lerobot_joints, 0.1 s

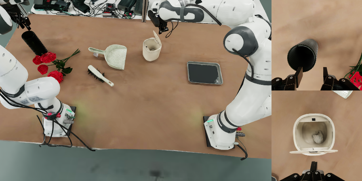R joints 21 34 17 -81 -13 116 -78, 596 -115 229, 4 2 -100, 87 50 4, 0. L joints 24 6 3 -112 2 118 43, 510 806 279, 0 0 -100, -26 -97 0, 42. Camera -289 14 1030, 45 2 -89, 7 -100 1
{"right_j1.pos": 21.1, "right_j2.pos": 34.3, "right_j3.pos": 17.4, "right_j4.pos": -80.9, "right_j5.pos": -12.7, "right_j6.pos": 115.6, "right_j7.pos": -77.9, "right_grip.pos": 0, "left_j1.pos": 23.6, "left_j2.pos": 6.0, "left_j3.pos": 3.3, "left_j4.pos": -112.4, "left_j5.pos": 1.5, "left_j6.pos": 118.0, "left_j7.pos": 42.7, "left_grip.pos": 50}

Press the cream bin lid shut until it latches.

{"right_j1.pos": 22.0, "right_j2.pos": 34.6, "right_j3.pos": 17.5, "right_j4.pos": -80.2, "right_j5.pos": -12.9, "right_j6.pos": 115.2, "right_j7.pos": -76.9, "right_grip.pos": 0, "left_j1.pos": 23.5, "left_j2.pos": 6.7, "left_j3.pos": 3.5, "left_j4.pos": -113.5, "left_j5.pos": 1.4, "left_j6.pos": 119.7, "left_j7.pos": 42.7, "left_grip.pos": 50}
